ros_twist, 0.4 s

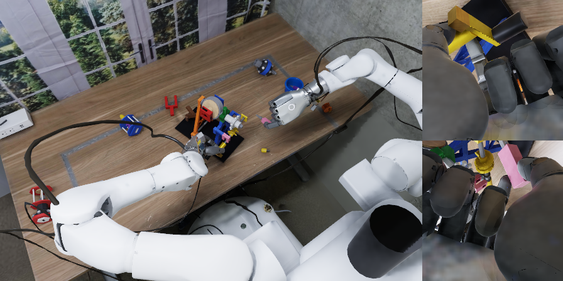R 367 -200 193, 49 26 -83, -9 -93 -35, 13, tips -53 -143 232, -53 -165 234, -24 -130 145, -1 -129 144, 15 -131 138. L 403 -18 123, -30 -60 -74, 86 17 -49, 15, tips -52 156 219, -53 180 219, -26 152 124, -7 162 127, 13 158 114. Camera -15 290 1093, 42 -27 -87, -54 -84 0

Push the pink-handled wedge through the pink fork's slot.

right_twist: {linear: {x: 0.000, y: 0.000, z: 0.000}, angular: {x: 0.00, y: 0.00, z: 0.00}}
right_gripper: {position: 0.000}
right_thumb: {thumb_x: 0.000, thumb_y: 0.000, thumb_z: 0.000}
right_index: {index_x: 0.000, index_y: 0.000, index_z: 0.000}
right_middle: {middle_x: 0.000, middle_y: 0.000, middle_z: 0.000}
right_ring: {ring_x: 0.000, ring_y: 0.000, ring_z: 0.000}
right_little: {little_x: 0.000, little_y: 0.000, little_z: 0.000}
left_twist: {linear: {x: 0.003, y: -0.008, z: 0.002}, angular: {x: 0.00, y: 0.00, z: 0.00}}
left_gripper: {position: 0.000}
left_thumb: {thumb_x: 0.000, thumb_y: 0.000, thumb_z: 0.000}
left_index: {index_x: 0.000, index_y: 0.000, index_z: 0.000}
left_middle: {middle_x: 0.000, middle_y: 0.000, middle_z: 0.000}
left_ring: {ring_x: 0.000, ring_y: 0.000, ring_z: 0.000}
left_little: {little_x: 0.000, little_y: 0.000, little_z: 0.000}
